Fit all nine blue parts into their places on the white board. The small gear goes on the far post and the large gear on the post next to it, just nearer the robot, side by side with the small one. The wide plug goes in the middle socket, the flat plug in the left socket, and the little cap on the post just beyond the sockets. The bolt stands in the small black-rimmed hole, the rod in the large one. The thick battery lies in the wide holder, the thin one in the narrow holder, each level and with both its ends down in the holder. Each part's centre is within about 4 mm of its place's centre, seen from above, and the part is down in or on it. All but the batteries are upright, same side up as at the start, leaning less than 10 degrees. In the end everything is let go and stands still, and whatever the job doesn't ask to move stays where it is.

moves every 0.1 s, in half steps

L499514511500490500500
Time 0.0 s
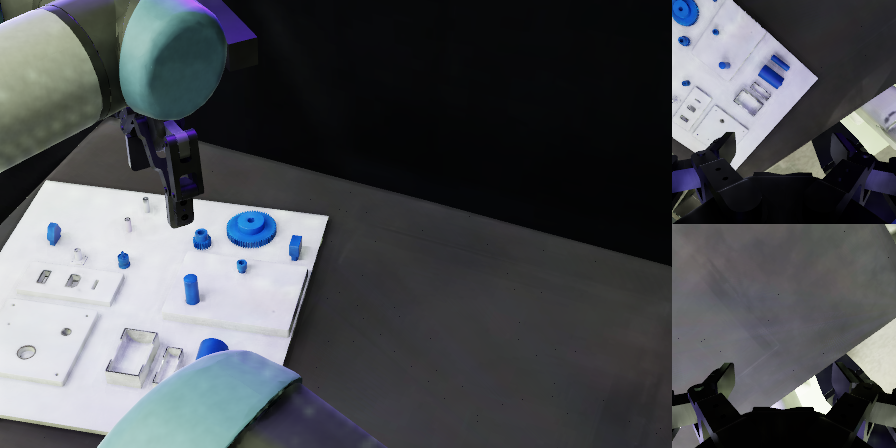C541 R577651392499600499548500412085 L460652435498600498549499413085

L499528522500480500500
L498562545502466499500
L497592565500456500500
L494628589502446499500
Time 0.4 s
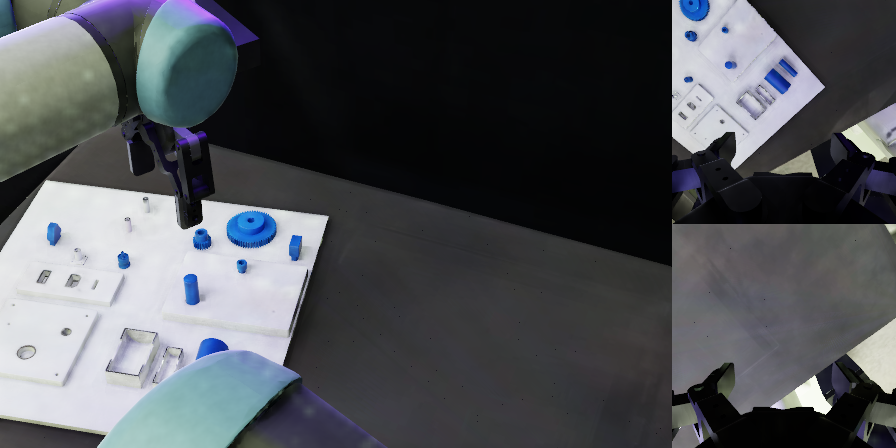C541 R577651392499600499548500412085 L460658440498600498559500419085

L494654608500438500500
L492672619502434499500
L490682626500430500500
L491678621500428500500
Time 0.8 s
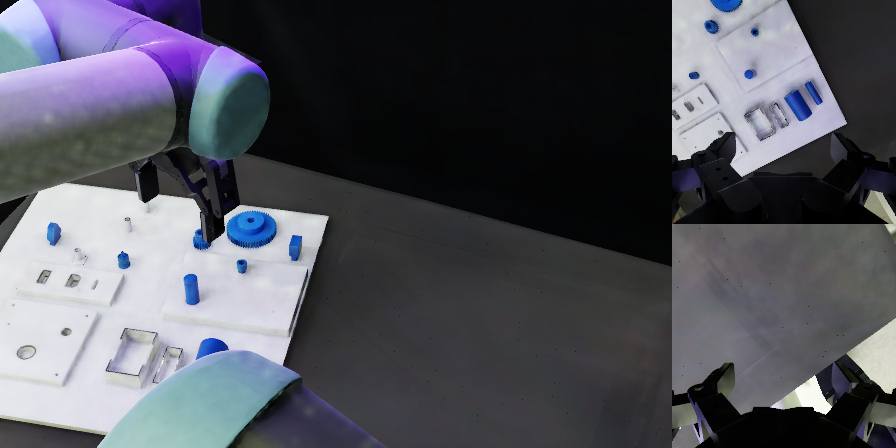C541 R577651392499600499548500412085 L460676455499600499578500438085

L489672616500428500500
L489650599500432500500
L490632584502434499500
L492602562500442500500
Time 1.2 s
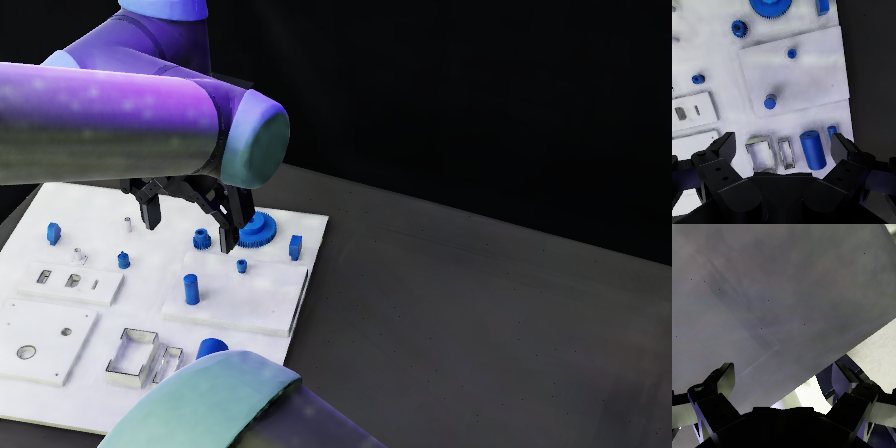C541 R577651392499600499548500412085 L459694468500600500593500463085

L493578547500448500500
L494552527500462500500
L495532516500474500500
L496518508500486500500
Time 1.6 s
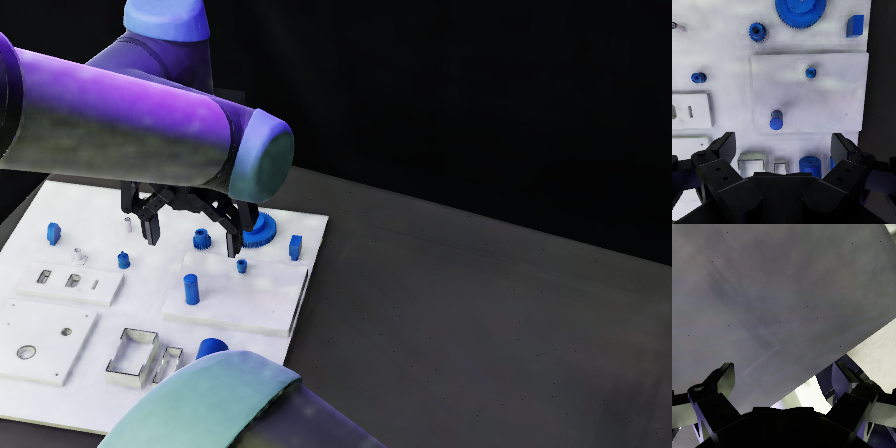C541 R577651392499600499548500412085 L459701472500600500598500479085

L497510503500492500500
L497508499
L497506499
L497504497
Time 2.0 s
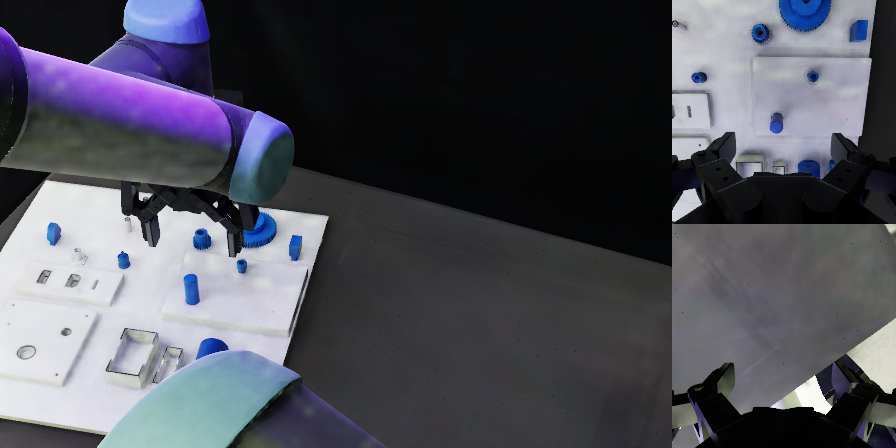C541 R577651392499600499548500412085 L459702473500600500598500482085

L497504497
L497502497
hold
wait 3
L496512499500502500460
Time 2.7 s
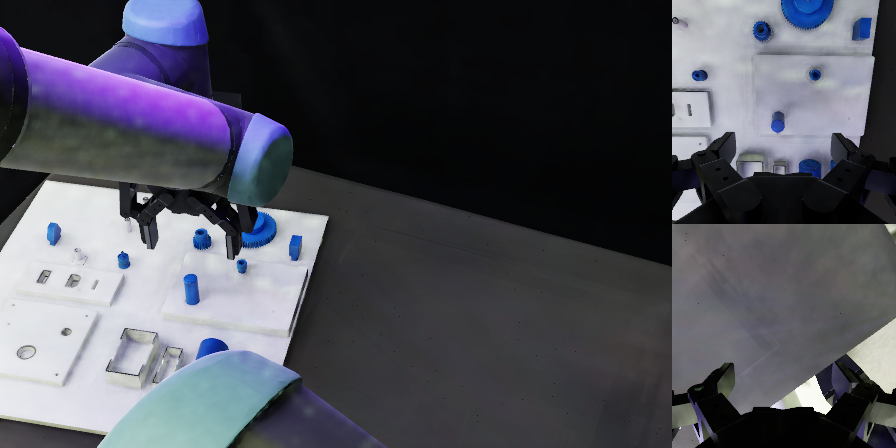C541 R577651392499600499548500412085 L458702472500600500598500482085

L492526501500500500460
L490540501500500500460
L490550501
L492554503500500500463
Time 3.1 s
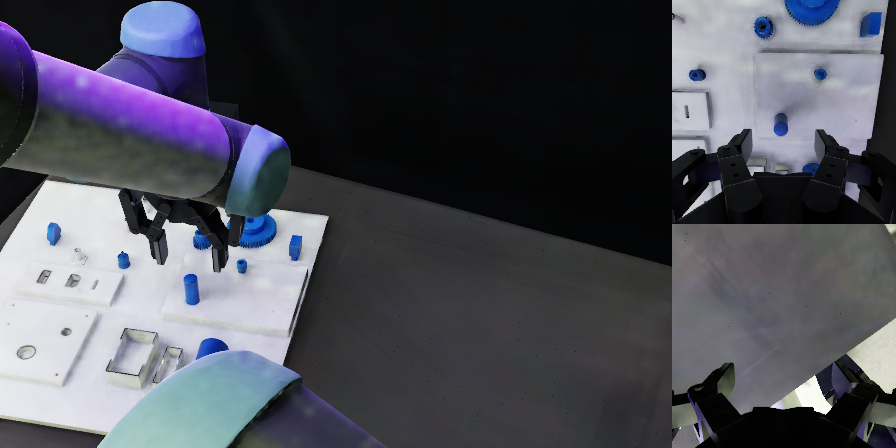C541 R577651392499600499548500412085 L457706472500600500598500482050

L494556502500500500477
L497550503500500500489
L499546503500500500489
L501532502
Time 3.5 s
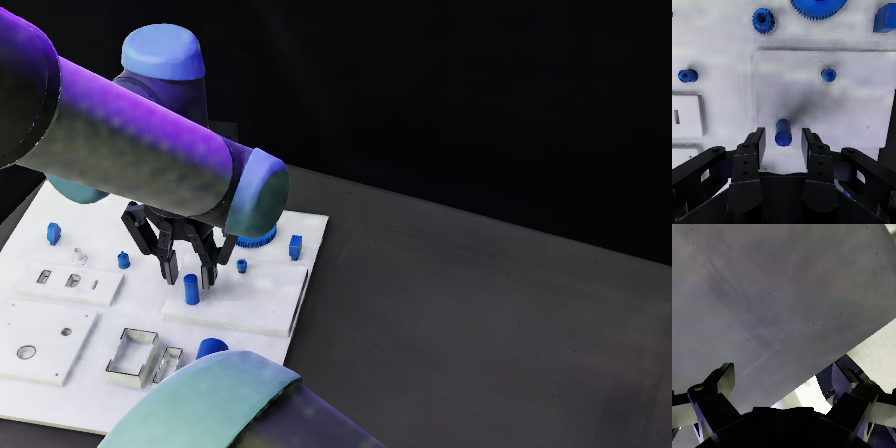C541 R577651392499600499548500412085 L457713473500600500598500482033

L501520502
L501512502
L501506502
hold
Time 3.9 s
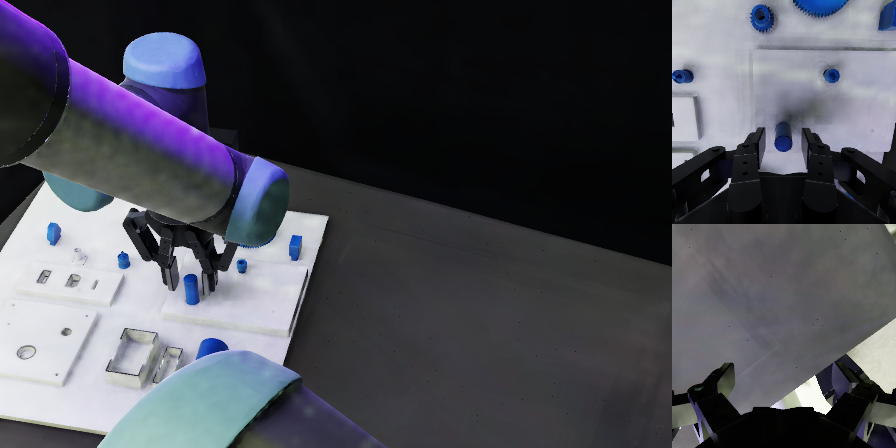C541 R577651392499600499548500412085 L457715473500600500598500482033

hold
hold
hold
hold
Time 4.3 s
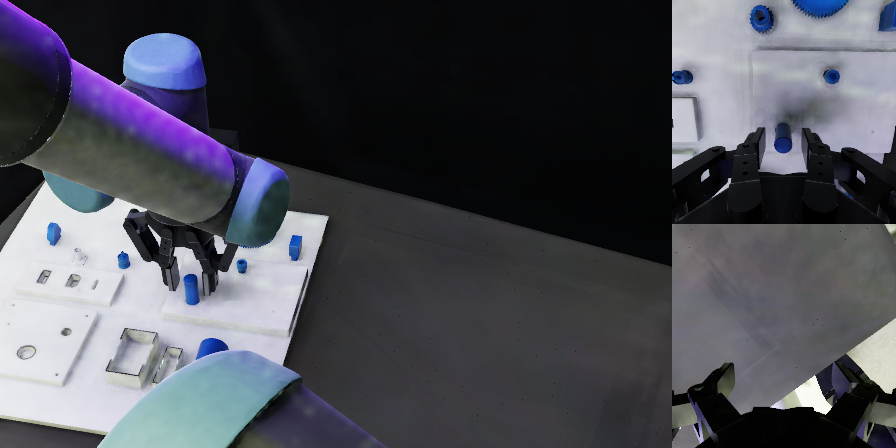C541 R577651392499600499548500412085 L457715473500600500598500482033

L500498500500500500466
L500498500500500500466
L500498500500500500466
hold
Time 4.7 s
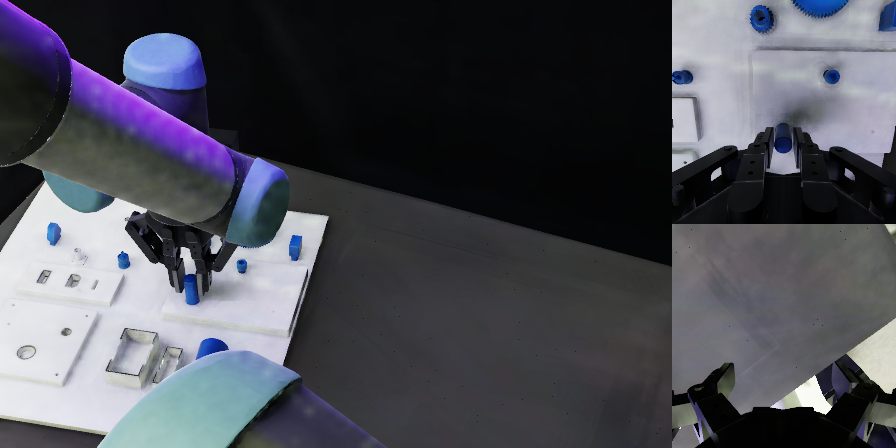C541 R577651392499600499548500412085 L457715473500600500598500482017

L500498500500500500481
L500498500500500500485
L500498500500500500485
L500498500500500500485
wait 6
L501496502
L501492502
L501478502
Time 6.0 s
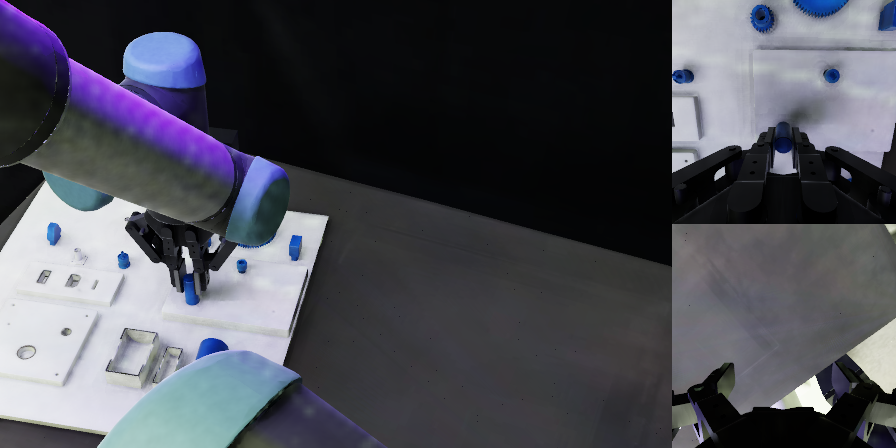C541 R577651392499600499548500412085 L457714473500600500598500482014

L503466501
L503454501
L503446501
L497456499
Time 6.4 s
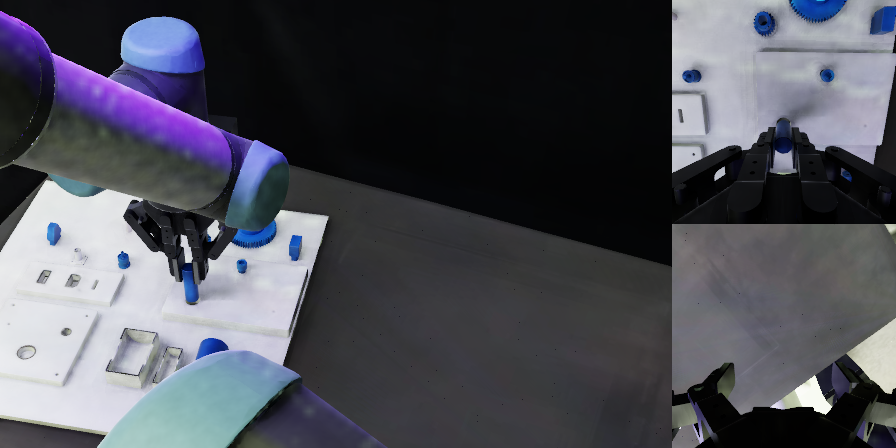C541 R577651392499600499548500412085 L457709473500600500598500482014

L495468497
L470482487
L448490478
L403496457
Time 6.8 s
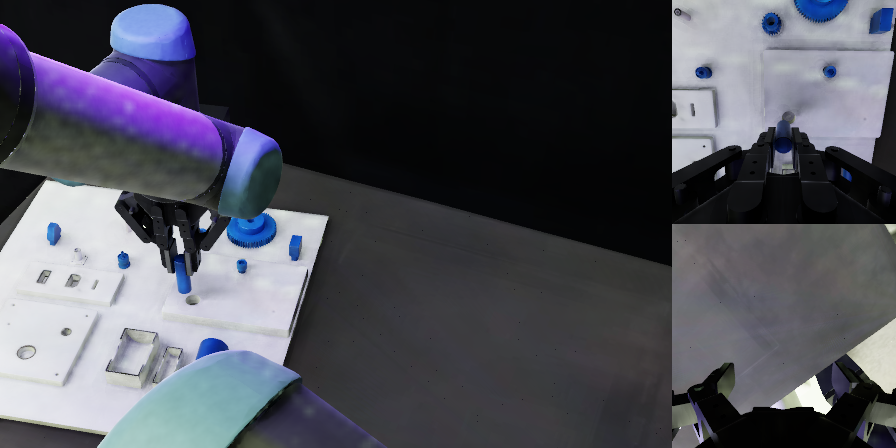C541 R577651392499600499548500412085 L454706472500600500598500482014

L365500438
L330502423
L307504411
L310514413
